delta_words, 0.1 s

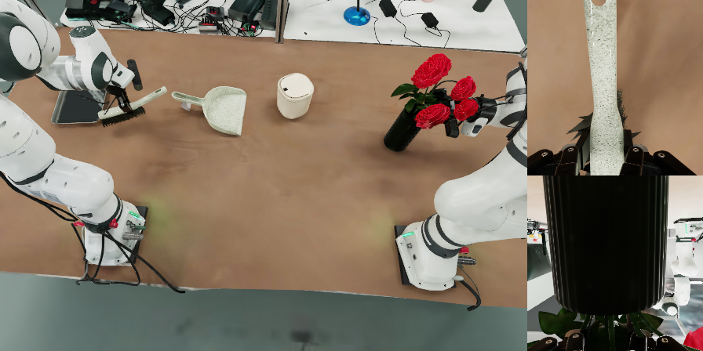R 544 788 678, -99 -1 15, -15 0 -99, 37. L -514 929 762, 1 100 3, 38 2 -92, 35. Camera 1030, 1 89 45, 100 -1 0

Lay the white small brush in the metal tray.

R left 1 down 2 away 3 cw 1 close 37 L left 32 away 19 tipnear 1 ccw 10 close 35
